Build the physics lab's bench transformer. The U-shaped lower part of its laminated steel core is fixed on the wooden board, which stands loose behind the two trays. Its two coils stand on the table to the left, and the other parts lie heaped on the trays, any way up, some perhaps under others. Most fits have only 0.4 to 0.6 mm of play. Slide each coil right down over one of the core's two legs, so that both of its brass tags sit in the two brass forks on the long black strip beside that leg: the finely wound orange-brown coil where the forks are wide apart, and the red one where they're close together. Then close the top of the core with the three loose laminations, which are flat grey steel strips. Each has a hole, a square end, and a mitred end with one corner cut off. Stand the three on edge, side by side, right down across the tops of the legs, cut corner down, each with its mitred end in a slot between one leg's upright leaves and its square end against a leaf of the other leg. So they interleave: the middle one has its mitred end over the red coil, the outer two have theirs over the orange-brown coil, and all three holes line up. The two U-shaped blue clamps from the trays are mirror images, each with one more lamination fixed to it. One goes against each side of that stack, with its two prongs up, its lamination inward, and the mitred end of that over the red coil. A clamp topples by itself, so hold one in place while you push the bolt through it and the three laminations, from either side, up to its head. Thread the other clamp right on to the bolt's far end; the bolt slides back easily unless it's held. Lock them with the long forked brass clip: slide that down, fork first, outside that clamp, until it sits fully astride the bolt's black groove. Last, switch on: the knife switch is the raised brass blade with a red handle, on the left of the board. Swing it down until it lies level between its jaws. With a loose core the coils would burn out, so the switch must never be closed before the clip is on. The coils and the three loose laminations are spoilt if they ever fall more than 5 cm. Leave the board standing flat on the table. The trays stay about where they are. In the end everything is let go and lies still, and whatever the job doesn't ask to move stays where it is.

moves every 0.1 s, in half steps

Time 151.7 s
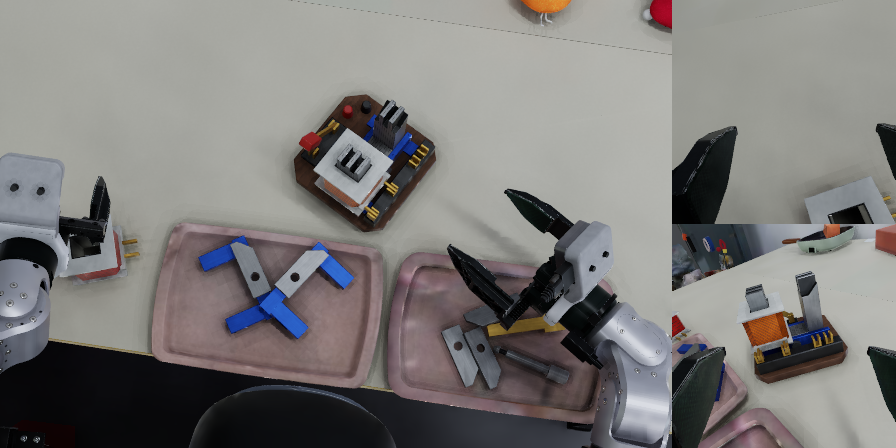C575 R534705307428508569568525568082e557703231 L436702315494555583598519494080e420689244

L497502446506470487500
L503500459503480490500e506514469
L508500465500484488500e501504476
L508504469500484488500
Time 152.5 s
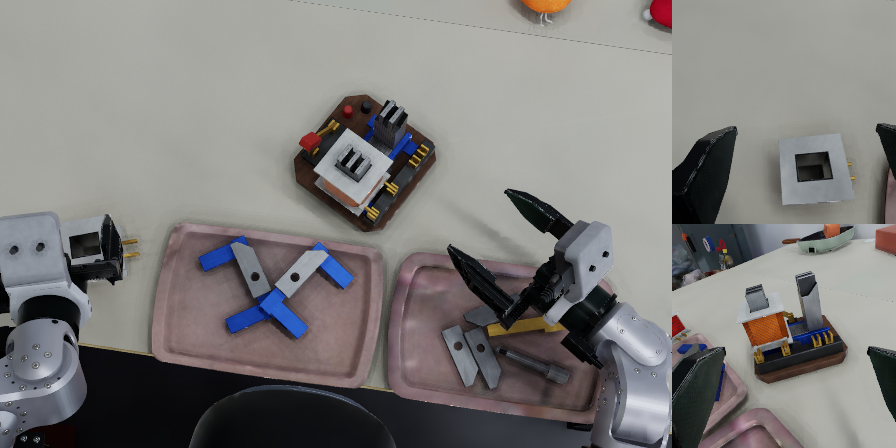C575 R534705307428508569568525568082e557703231 L439702304485554583599505515080e424695236

L506510483497494494500e492490485
L508512481495492493500e489488481
L508508483497492494500
L508508485497492492500
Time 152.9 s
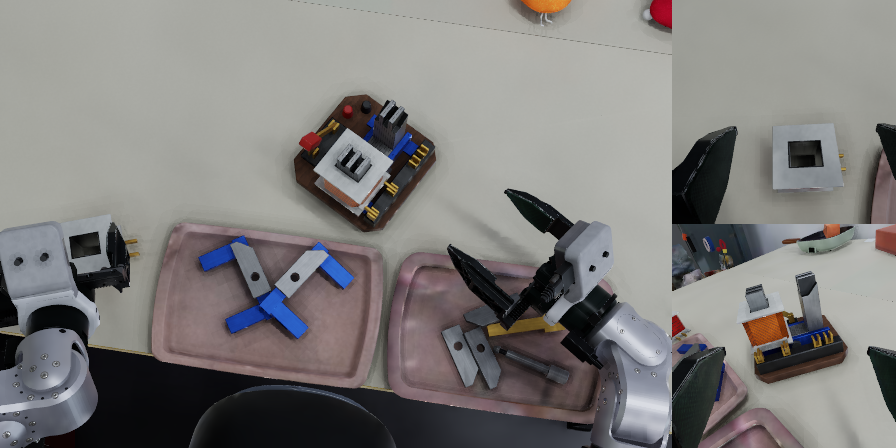C575 R534705307428508569568525568082e557703231 L440703302484555582598501519080e423694234

L506508485497494494500
L503508490e493488489
L501508492e491486491
L497506494
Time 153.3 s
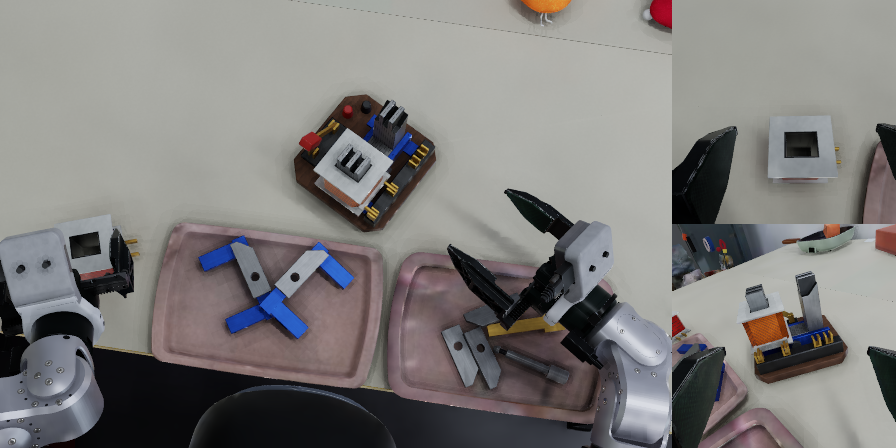C575 R534705307428508569568525568082e557703231 L441704300483556581598499521080e423694233

L498504496
L498504496
L498504498
hold
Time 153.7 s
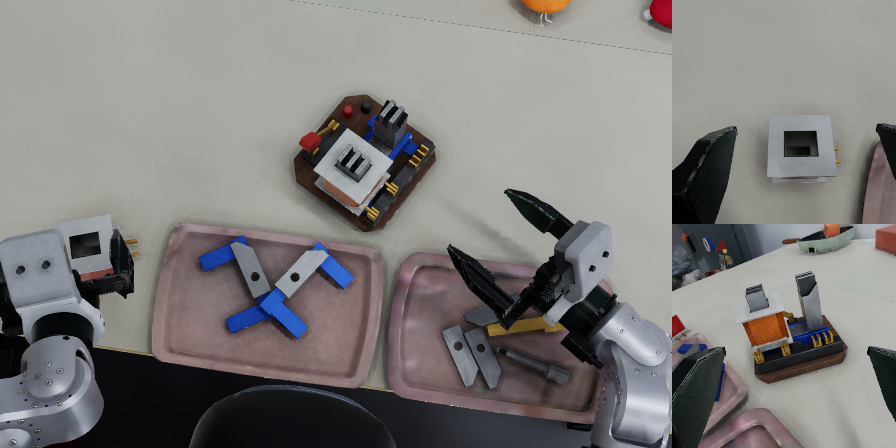C575 R534705307428508569568525568082e557703231 L441704300483556581598498521080e423693233

hold
hold
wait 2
L499526504490502497500
L499550508481502494500
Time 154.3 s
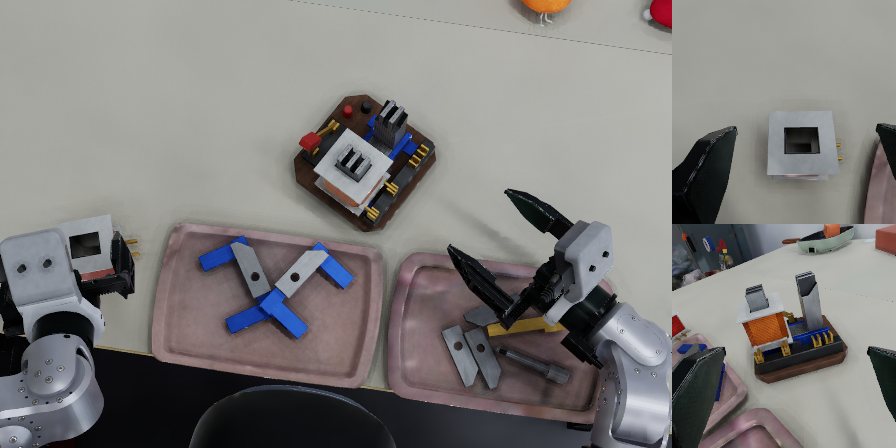C575 R534705307428508569568525568082e557703231 L441705300484558580598499521080e422693233

L499562510475502495500
L501562510477502495500
L501554508479502497500
L499544506483500496500e498498512
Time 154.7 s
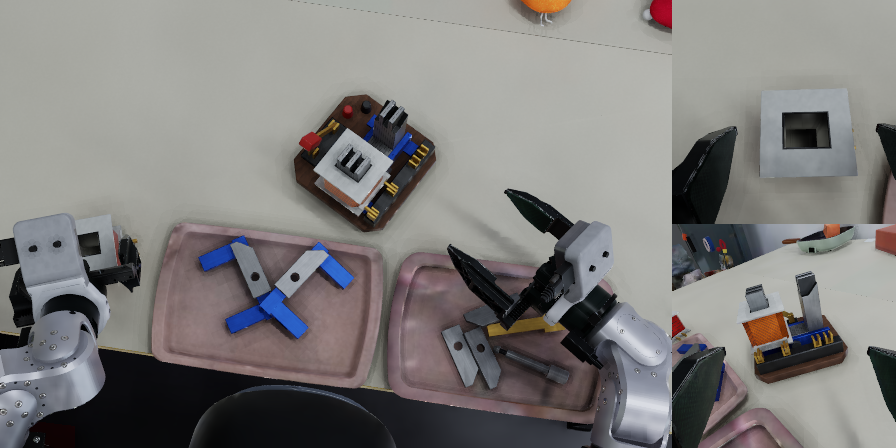C575 R534705307428508569568525568082e557703231 L441717302486570570598499520080e423694236

L501532504488500498500e497496510
L501520504494500497500
L502508504
L502500504
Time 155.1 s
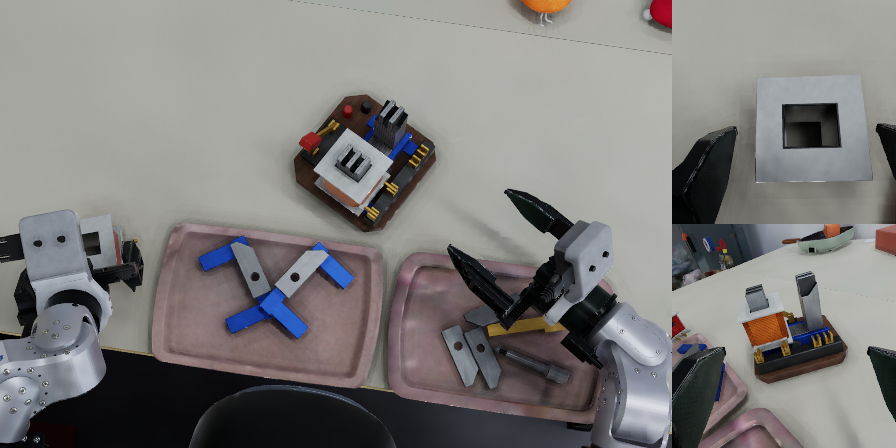C575 R534705307428508569568525568082e557703231 L440720302487573567598499520080e423694237

L502498504500500500460
L502498504500500500460
L502498504502500500460
L502498502502500498460
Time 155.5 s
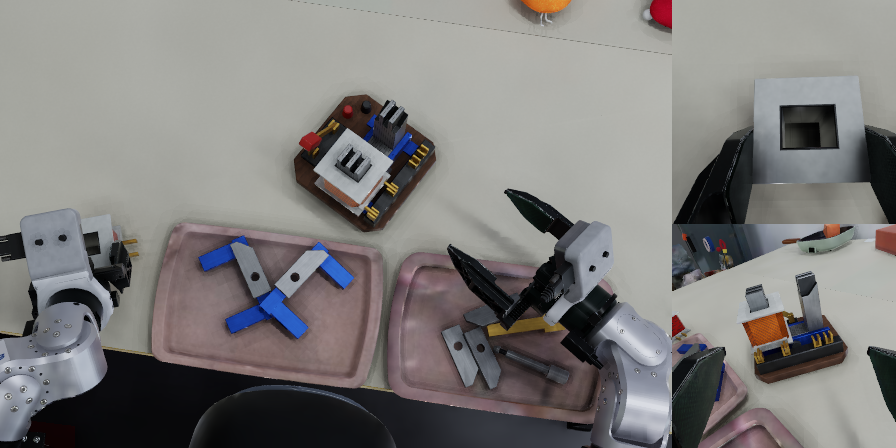C575 R534705307428508569568525568082e557703231 L440721302487573567598499520056e423694237

L502498502502500498460
L502498502500500500460
L501488504502500500490
L501478506506500499490
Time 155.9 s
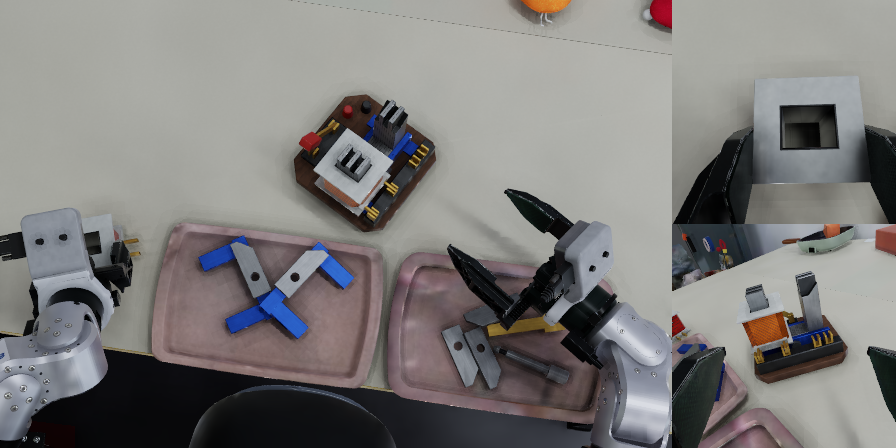C575 R534705307428508569568525568082e557703231 L441720303487573567598499520056e423694237

L496466515517500504490
L493458525529500506490
L490458530533498508490
L490460530533498508490
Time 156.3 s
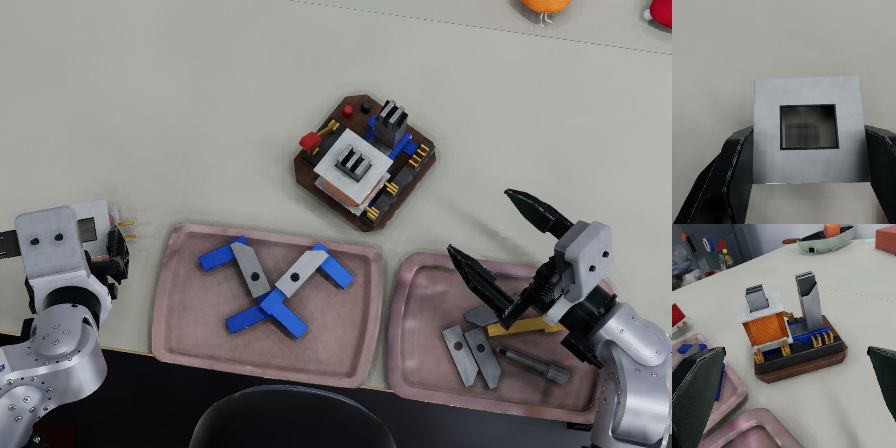C575 R534705307428508569568525568082e557703231 L440715306486563576598498519056e423695236

L491470521521498505490
L493482511512498502490
L497490506
L497490504
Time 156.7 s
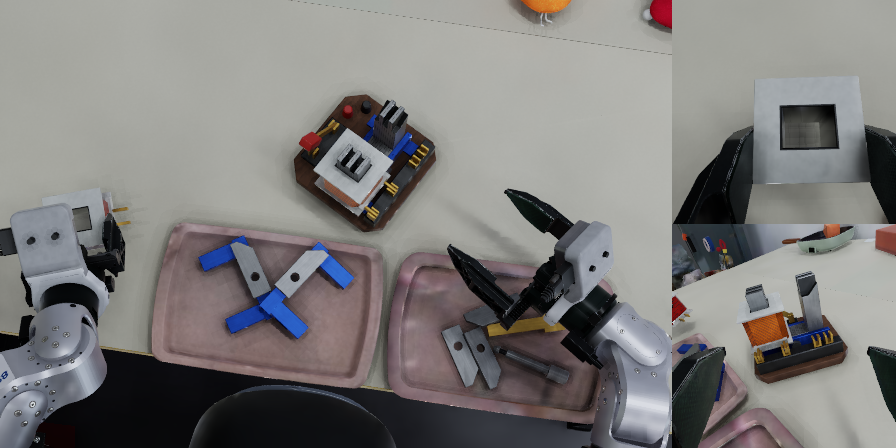C575 R534705307428508569568525568082e557703231 L440713307485559580598499520056e424695236

L499492504
L498492502
L498494502
L498496502
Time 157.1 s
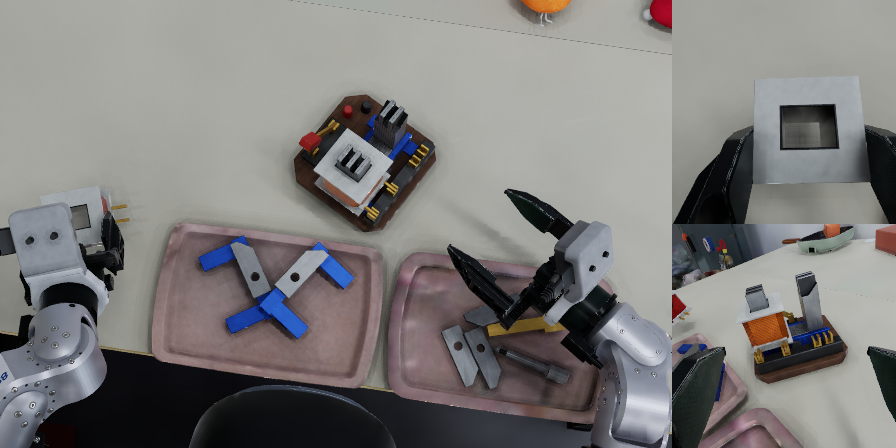C575 R534705307428508569568525568082e557703231 L440712308484557580598498520056e424695236

hold
hold
hold
L520492518498510502490
L541484535498520502490
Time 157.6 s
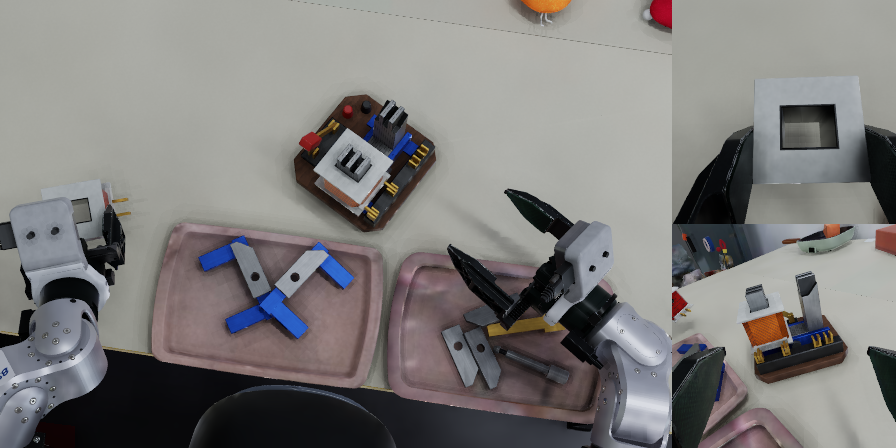C575 R534705307428508569568525568082e557703231 L441710310487556582598498517056e424695238

L560484543494528503490
L562492540490530501490
L557494535492528501490
L559494533492528501490
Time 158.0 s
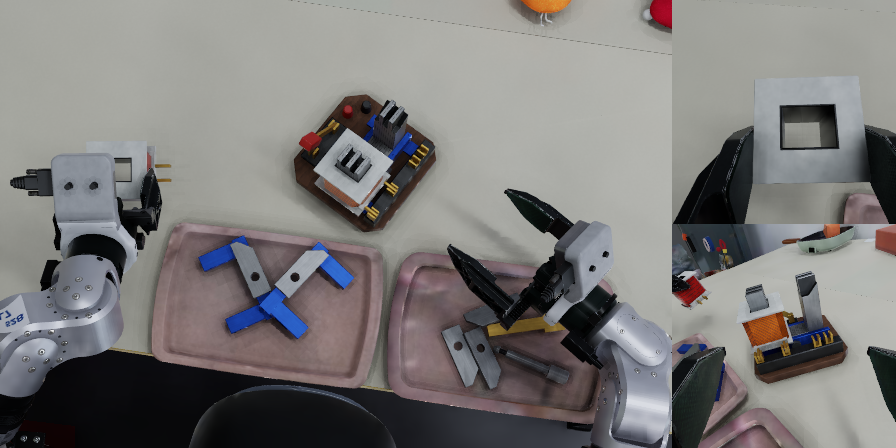C575 R534705307428508569568525568082e557703231 L452706318500556583600499500056e425693251

L565490532494528499490
L563488532494526499490
L562490530494526499490
L568488529494528499490
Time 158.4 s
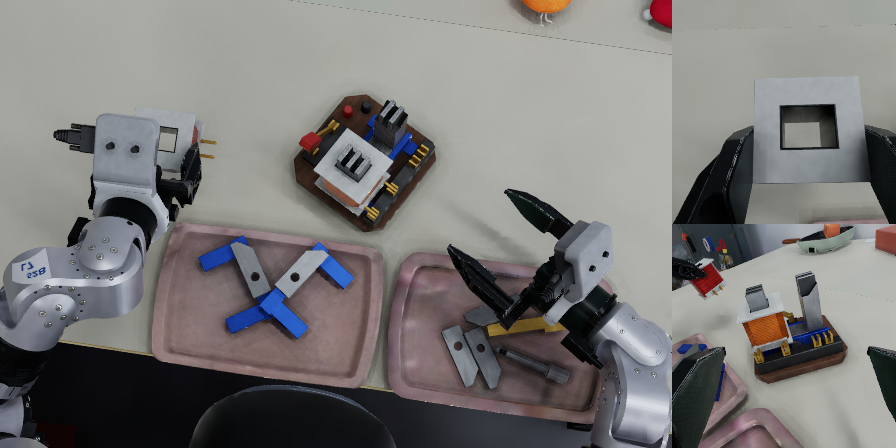C575 R534705307428508569568525568082e557703231 L463702325514557581599498484056e428690261

L568486527496528497490
L570486525496528497490
L572484525496528497490
L570480525498526498490
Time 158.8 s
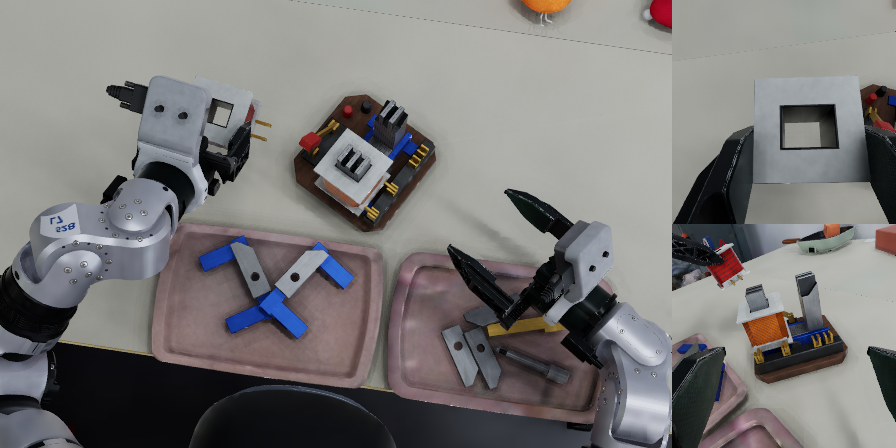C575 R534705307428508569568525568082e557703231 L476698330530557577594495468056e434687270

L569480521500526498490
L573480519500526498490
L573478519500524498490e545484538
L574478515500524498490
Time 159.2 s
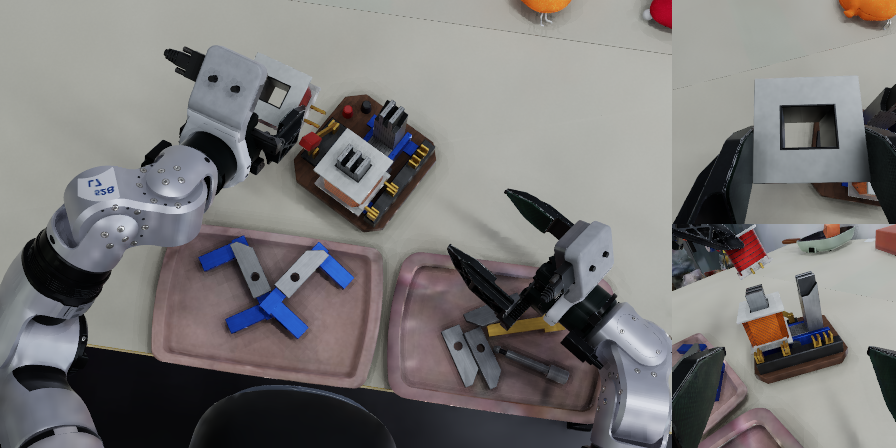C575 R534705307428508569568525568082e557703231 L489694333543556571588492453056e441684277

L576480512500524500490
L572478511502522500490
L571484503500518502490
L561490500499514504490
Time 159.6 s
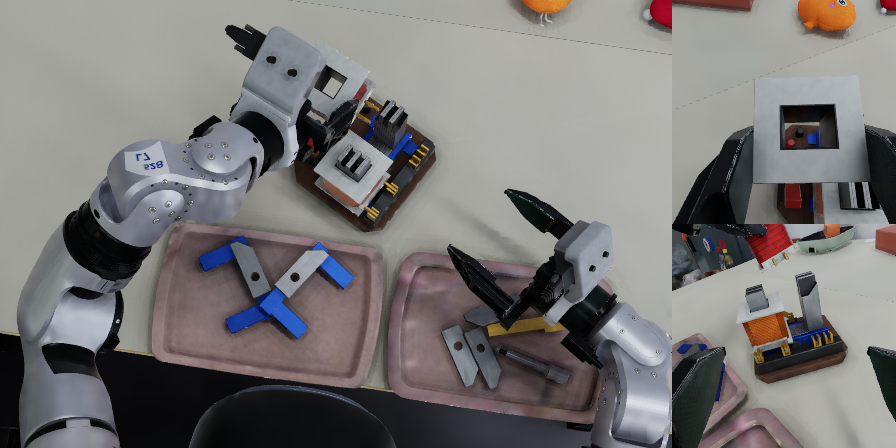C575 R534705307428508569568525568082e557703231 L502692334551556565582492443056e448681281

L554490497499512504490
L542492499499510506490
L536492497501508504490
L526490499501506504490
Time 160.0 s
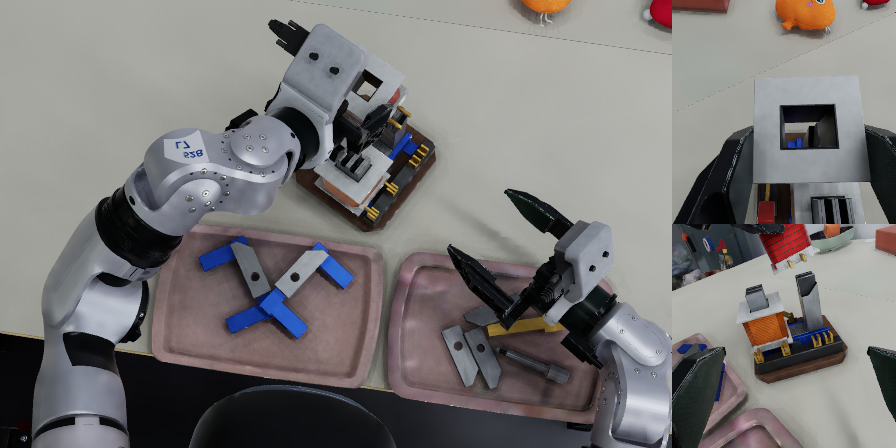C575 R534705307428508569568525568082e557703231 L508692333553559561579493439056e453679283

L522494495501504504490
L520494495499502506490
L519498493497500506490
L517498494495500507490
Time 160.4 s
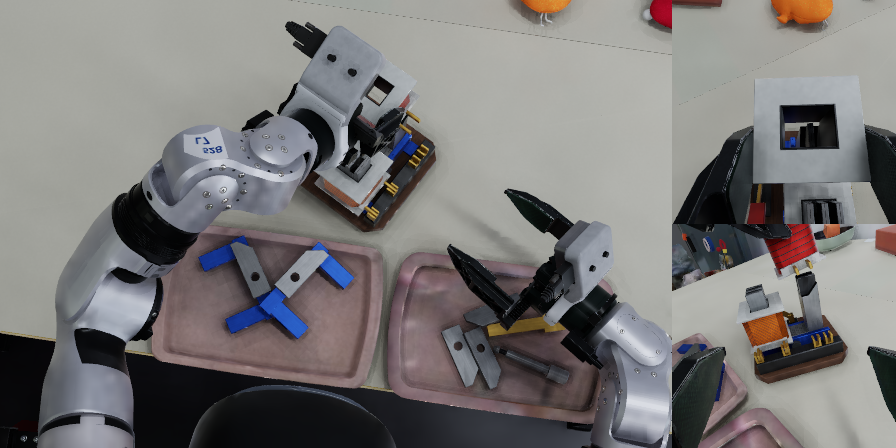C575 R534705307428508569568525568082e557703231 L511694333551562560579494439056e456678284

L519498491495500507490
L517496494497502506490
L513492494
L508490497
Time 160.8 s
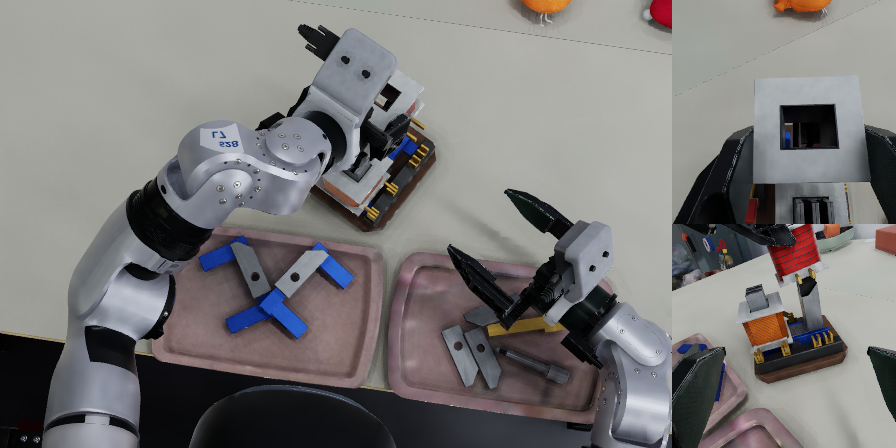C575 R534705307428508569568525568082e557703231 L512695332548565558580495440056e458678284

L508488497
L510486499
L510486497
L508486499
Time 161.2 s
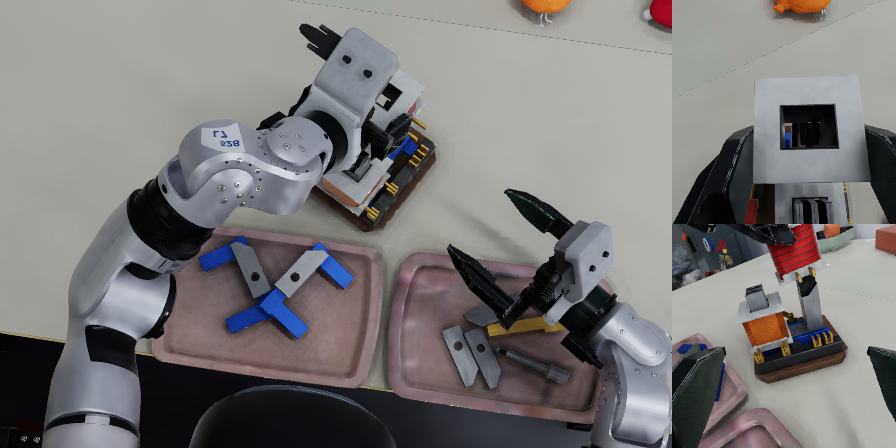C575 R534705307428508569568525568082e557703231 L512695332548565558580495440056e459677284

L506490497
L504494499
L502496500
hold
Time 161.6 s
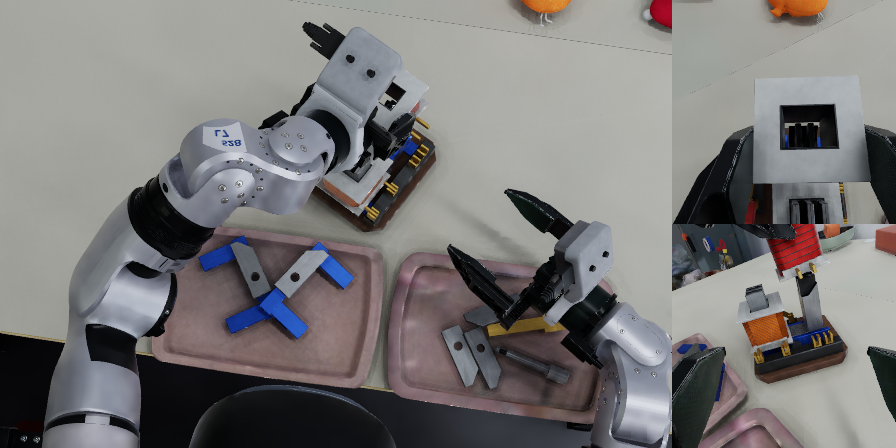C575 R534705307428508569568525568082e557703231 L513693332549565558579496439056e459677285

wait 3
L502504498
L503508496502498500490
L502512498
L502512498
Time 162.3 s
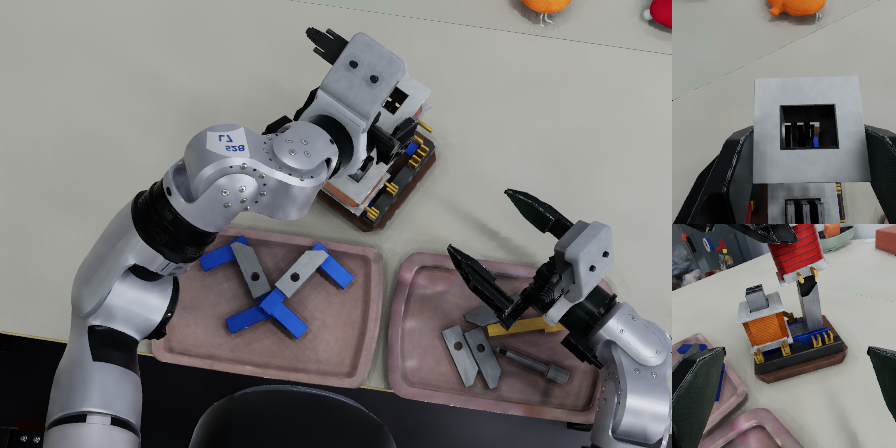C575 R534705307428508569568525568082e557703231 L514694331549565559579496439056e459678284

L498510500
L498510500
L498508502
L498506502
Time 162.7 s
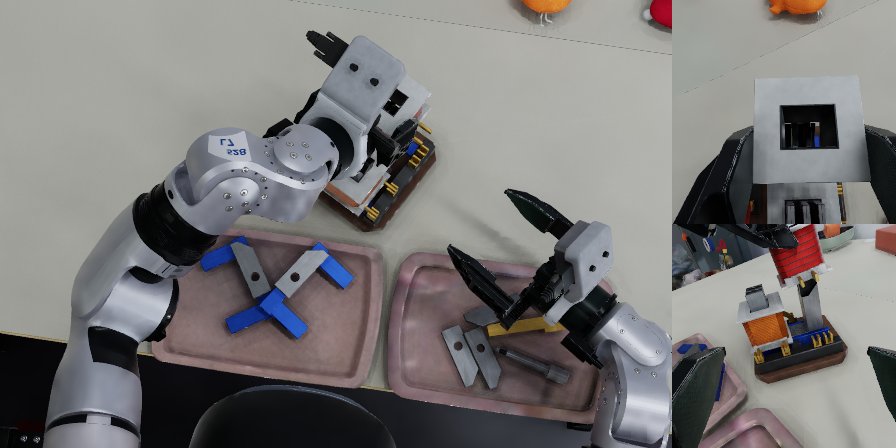C575 R534705307428508569568525568082e557703231 L514695331549564559579496439056e459678284

L498506500
L498504500
L498504500
L498504500
hold
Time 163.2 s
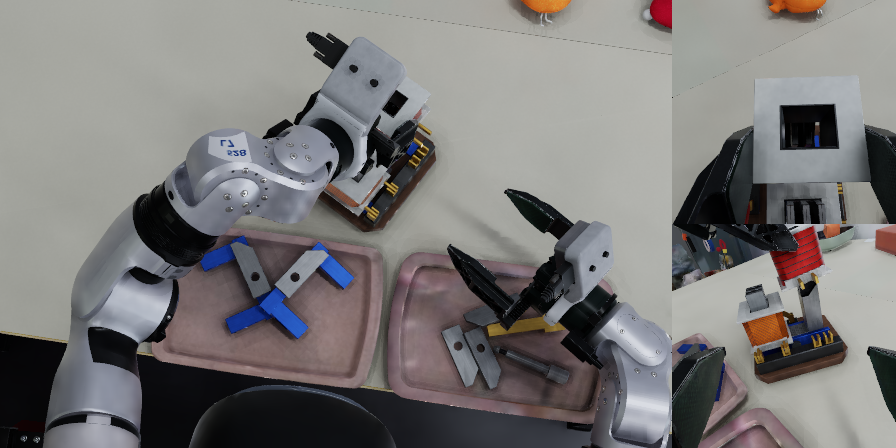C575 R534705307428508569568525568082e557703231 L514696331548564559579496439056e459679284

hold
hold
hold
L501500504
L501500506
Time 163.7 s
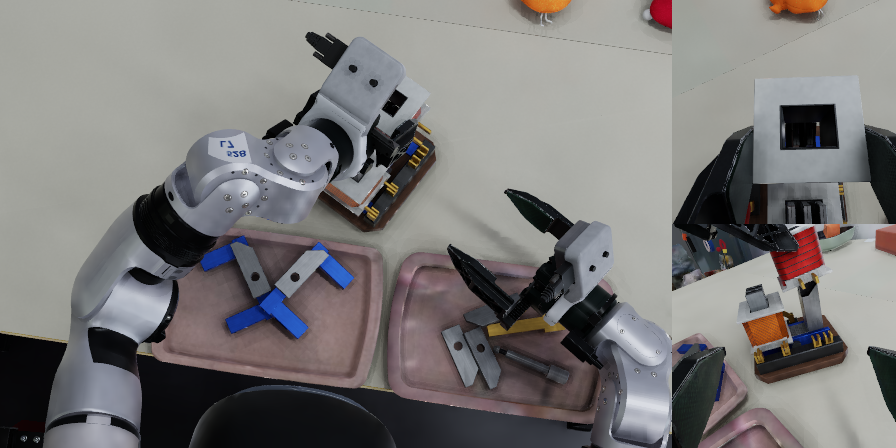C575 R534705307428508569568525568082e557703231 L514696331549564559580496440056e459679284

L503500506500500502490
L503500506
L502500504
L502502504502500502490
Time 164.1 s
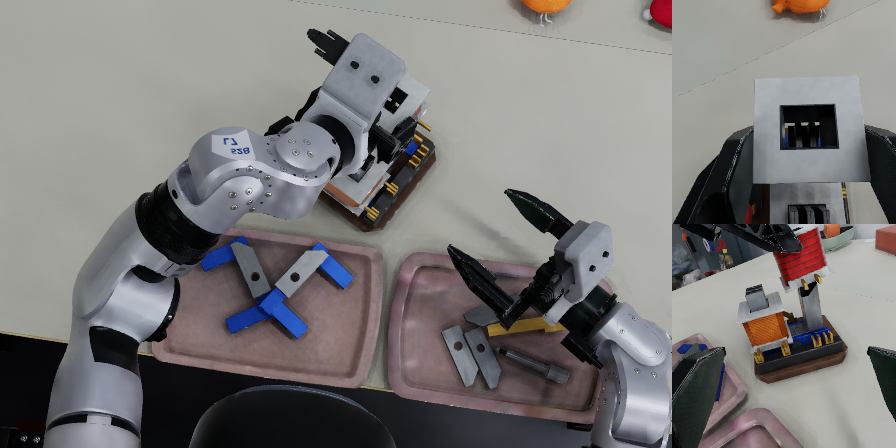C575 R534705307428508569568525568082e557703231 L514696332548565560580497440056e459678284

L502502502500500502490
L500502502496500501490
L500502502490498499490
L501502504484500500490
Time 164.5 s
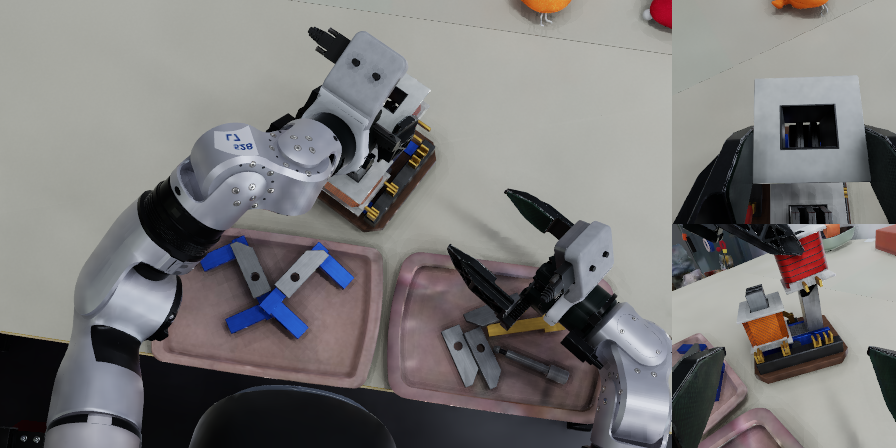C575 R534705307428508569568525568082e557703231 L514697332547567558580495440056e460677284

L501502504482500498490
L499502504482500498490
L500502502488500498490
L502502500492502499490
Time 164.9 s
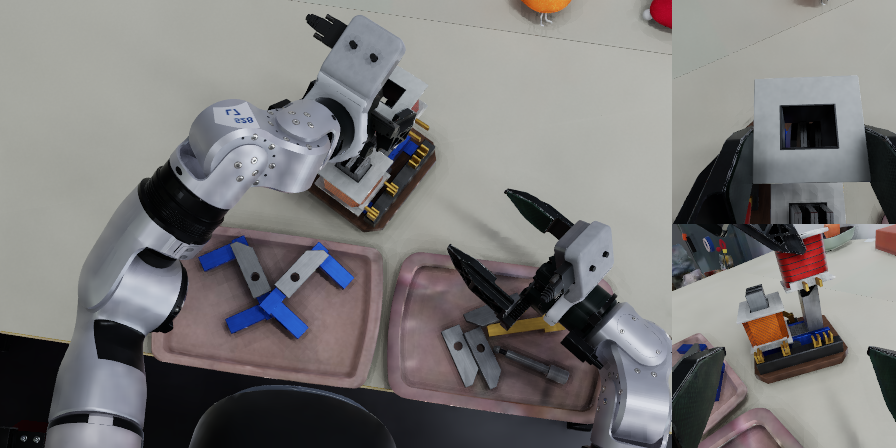C575 R534705307428508569568525568082e557703231 L513698333547571552580490441056e461674285

hold
hold
hold
hold
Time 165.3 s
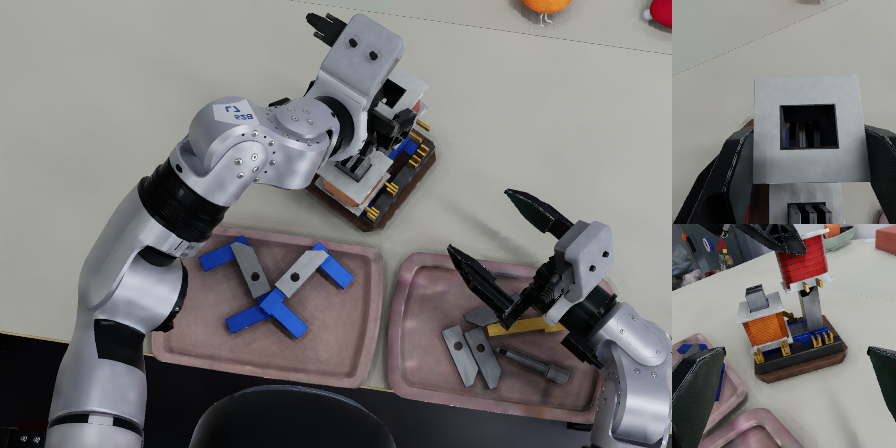C575 R534705307428508569568525568082e557703231 L513698333548572551580488441056e461674285

hold
hold
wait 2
L502500498
L504500498
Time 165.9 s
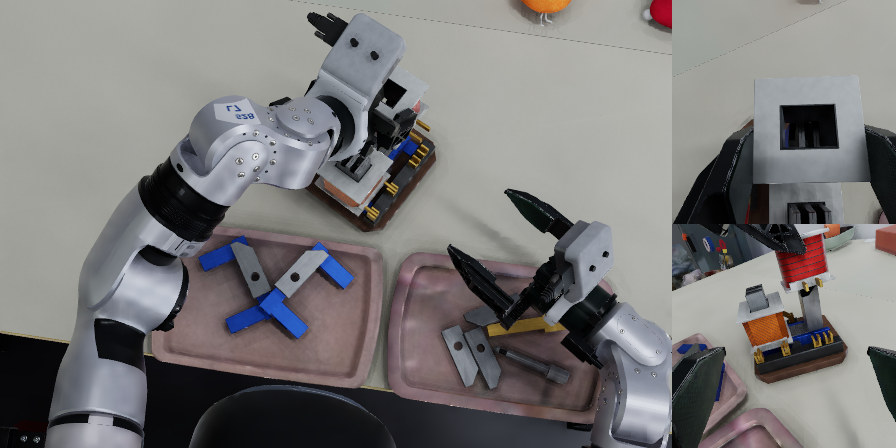C575 R534705307428508569568525568082e557703231 L514698333547572551580489441056e462673285

L505500495500500498490
L507500495
L505500495
L502504498
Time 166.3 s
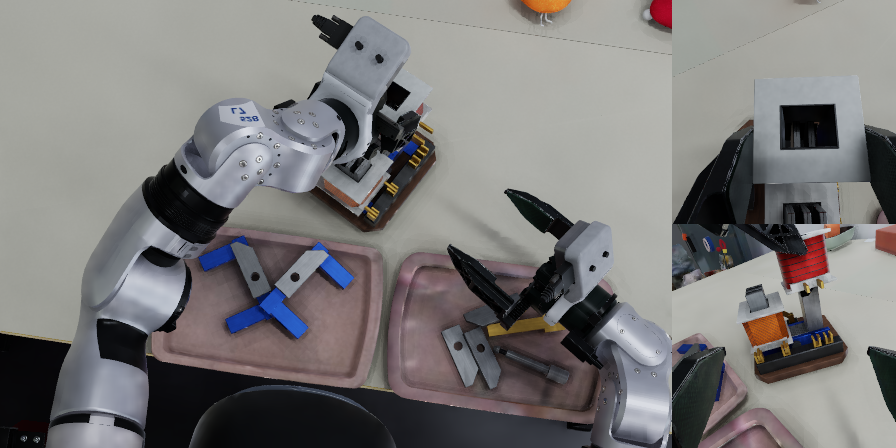C575 R534705307428508569568525568082e557703231 L514698333547572551580490441056e462674285

L502506498
L502508500
L502508500
L502510500500500502490
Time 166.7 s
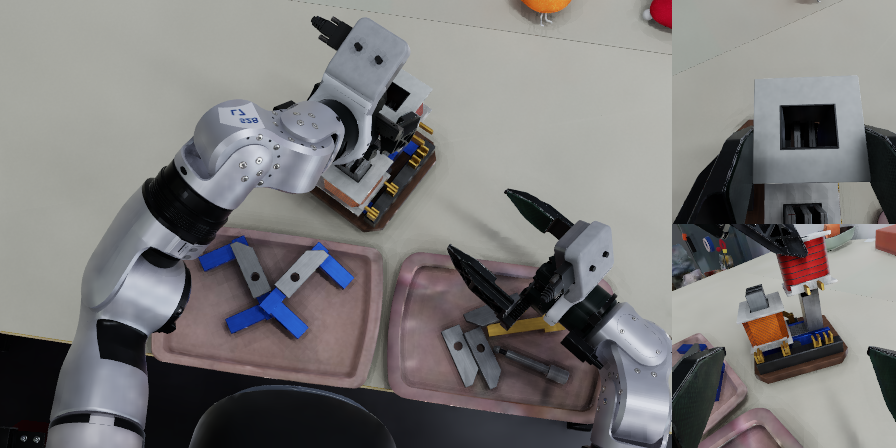C575 R534705307428508569568525568082e557703231 L514698333547572551580490441056e462674285

L502512498503500506490
L502512498505500509490
L502508498505500507490
L502506498
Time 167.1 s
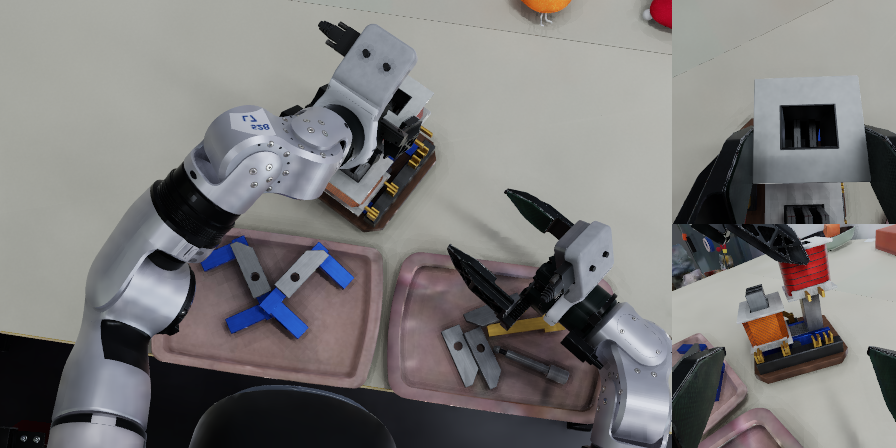C575 R534705307428508569568525568082e557703231 L515700333544572553580494440056e463674285

hold
hold
hold
L502506500501500504490
L502508500501500508490
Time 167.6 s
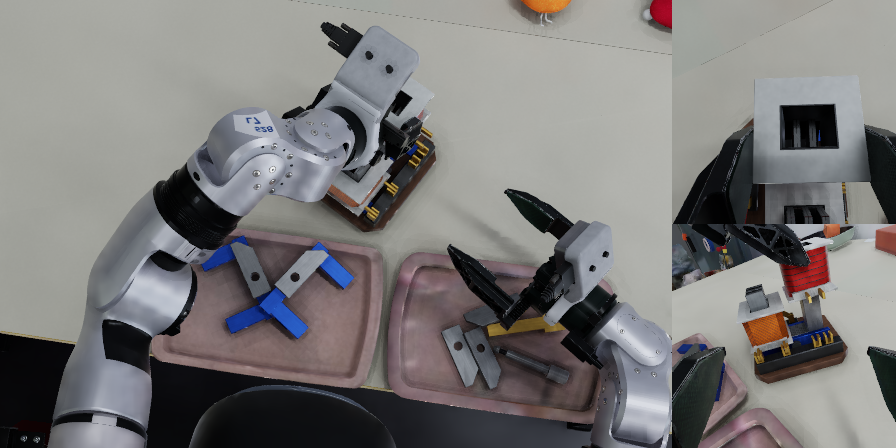C575 R534705307428508569568525568082e557703231 L515700333544573553580496440056e463675285

L502518500503500510490
L502522500503500508490
L500532500
L500536500
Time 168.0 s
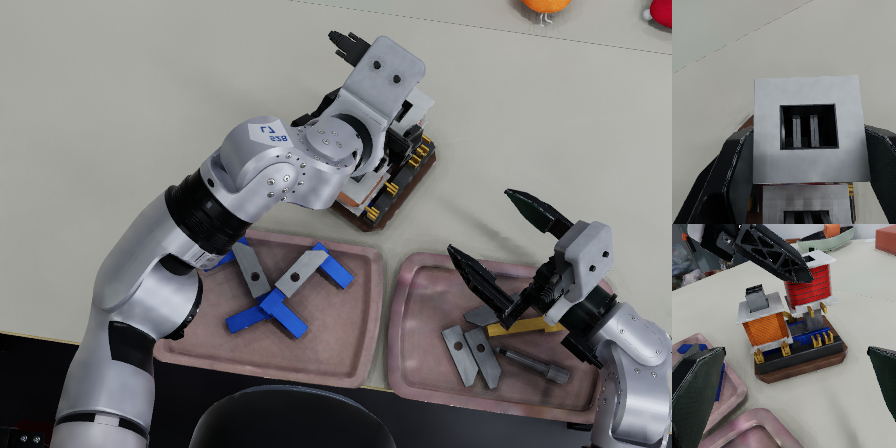C575 R534705307428508569568525568082e557703231 L515704332540574554580500440056e464676285

L500528500
L500526500
L500524500
L500522500
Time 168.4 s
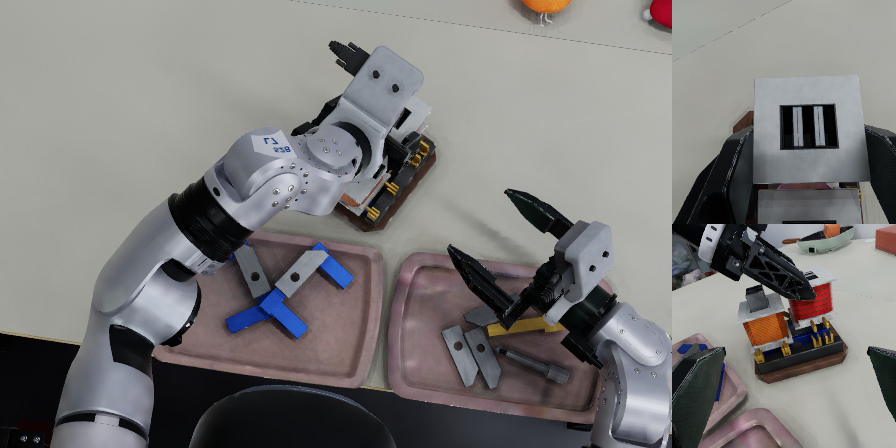C575 R534705307428508569568525568082e557703231 L515709332540574554580500440056e463678284

L500518500
L500516500
L500516500
L500518498
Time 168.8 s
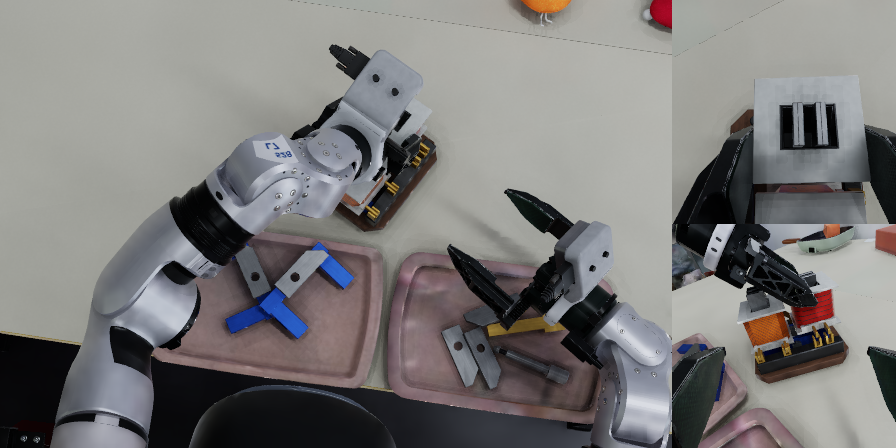C575 R534705307428508569568525568082e557703231 L515710333541573554580500440056e463679284

L498520498
L498520498
L498514498
L498510498
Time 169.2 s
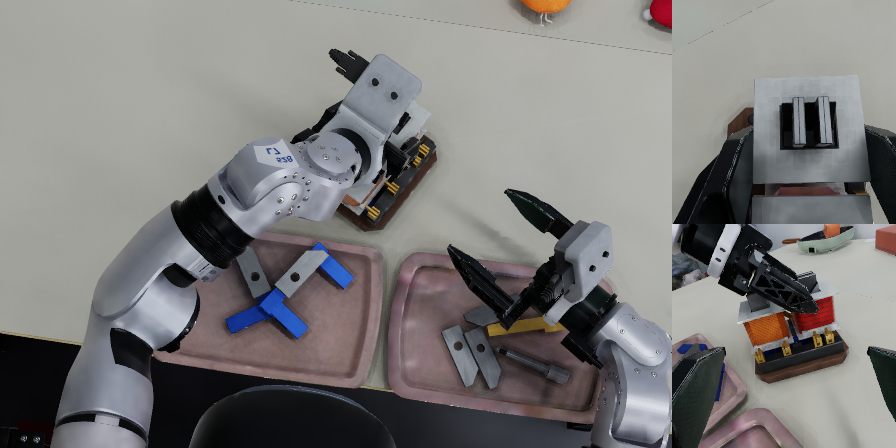C575 R534705307428508569568525568082e557703231 L515712333541573554580500440056e463680283

L498508498
L498508498
L498508498
L498508498
L498506498
L500504498
L500504498
L498504498
L498504498
L500504498
L500504498
L498504498
L498504498
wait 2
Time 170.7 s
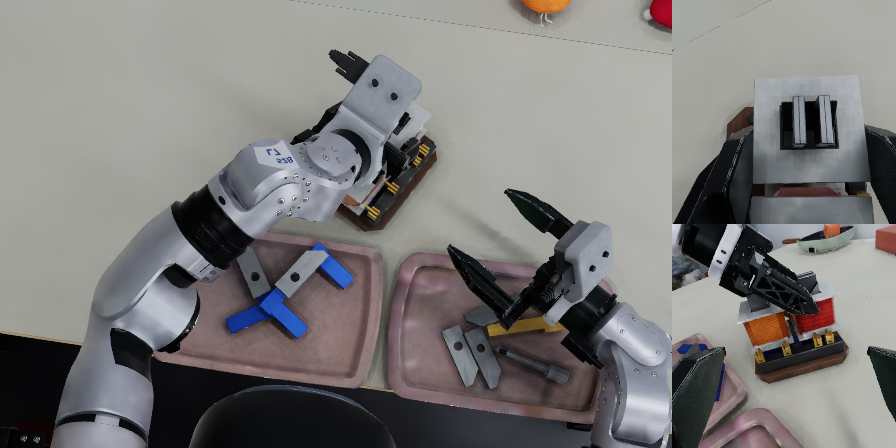C575 R534705307428508569568525568082e557703230 L515712333541573554580500440056e463680283

R501488478496504501500 L500504498498500502514
R504476455490508503500 L500504498498500502512
R505468445488508504500 L496492497500500500509
R504466451488506502500 L496474499
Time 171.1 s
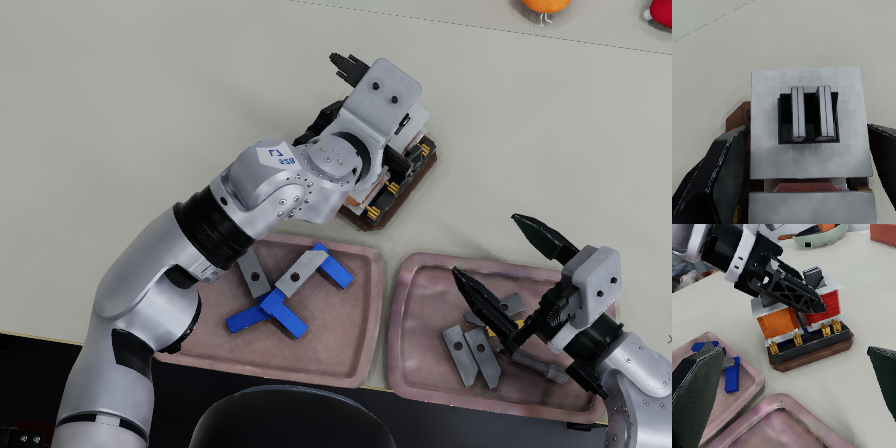C575 R535703301431511571571529564082e558703224 L515714332539575554580501440066e463681283

R503474459488506500495 L493450491509500493500
R503480463488504498495 L491434489515500488500
R502486469488504498495 L495436491512500486500
R505492473487504496500 L497446492508498487500
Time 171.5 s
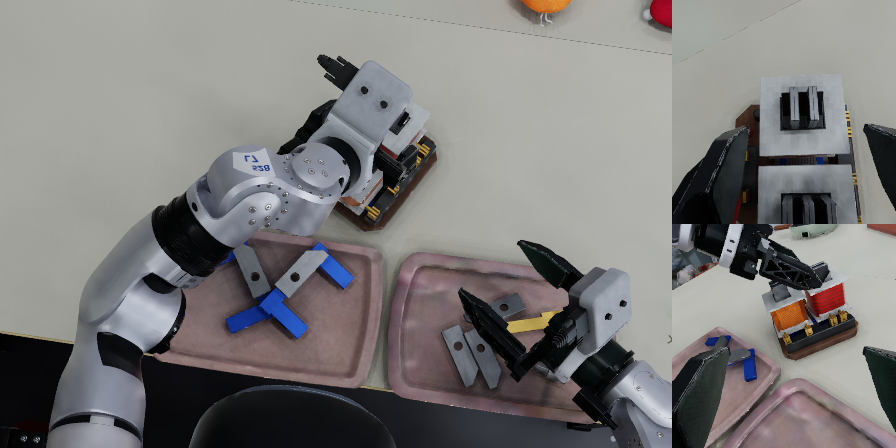C575 R535698294433518572573533560076e560700219 L513706329543570558580500440066e460682283

R503496475487504496500 L498460496503496490491
R503500479487502494500 L498466498499496490491
R503502479487502494500 L500472500497496490490
R505504479485502492500 L502472502498496488494
